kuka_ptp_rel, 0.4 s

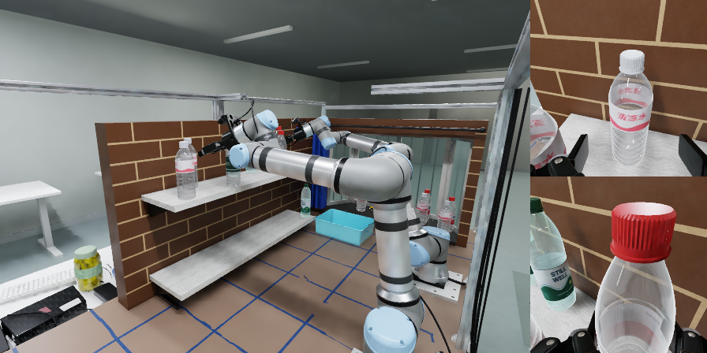R joints 73 -66 57 -131 -42 -32, 833 -276 595, 71 56 -42, 62 -79 0, 63. L joints -88 -100 -75 -32 102 -7, 748 323 617, 87 25 -42, 27 -96 0, 88. Camera -125 1032 774, 61 -76 -22, -78 -62 0

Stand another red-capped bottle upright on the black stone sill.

R: PTP_REL {A1 -1.78, A2 -2.78, A3 3.65, A4 0.48, A5 1.34, A6 -1.78}
R: GRIP(22.9)
